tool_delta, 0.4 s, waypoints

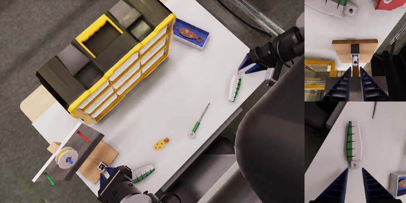R 340 975 310, -49 84 -24, -86 -43 26, 33. L -154 920 -54, -43 84 33, -60 0 -80, 21. Camera 1016, 0 98 19, 100 0 0

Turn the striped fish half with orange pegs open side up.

R498499521501500501499 L500500500500500500501
